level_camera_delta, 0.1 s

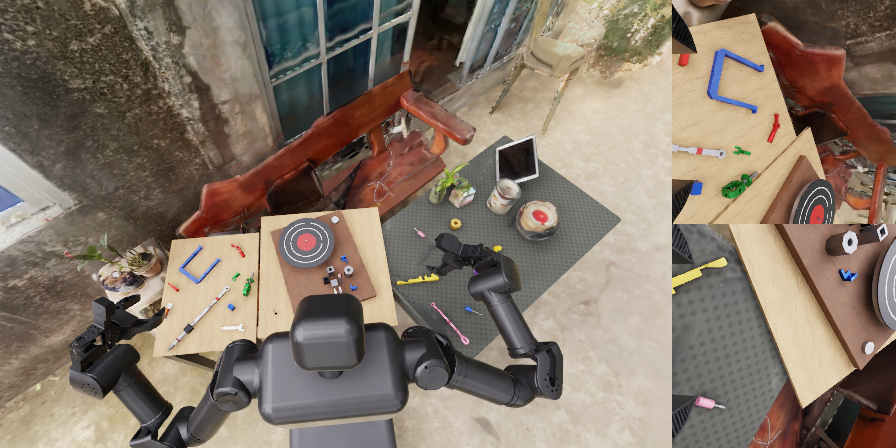R 313 1112 492, -47 79 39, 39 -20 90, 94. L -598 1055 310, 33 58 74, 91 0 -40, 94. Camera 1300, -2 87 49, 100 2 0

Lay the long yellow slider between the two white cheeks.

R487567495487474483500
